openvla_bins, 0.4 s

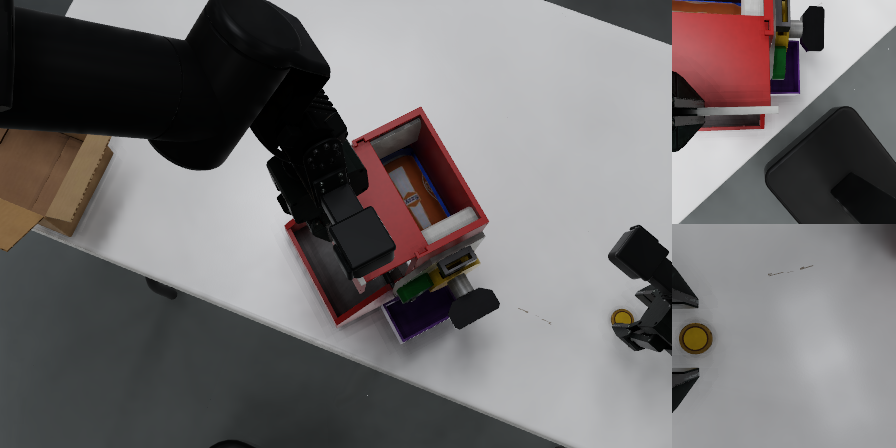R 384 117 1026, -16 12 98, 63 -75 19, 48. L -6 -1 851, 12 46 88, -88 45 -12, 6. Camera 1075, 0 -25 -97

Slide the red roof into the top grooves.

128 128 128 128 128 128 113 147 118 131 128 128 128 0
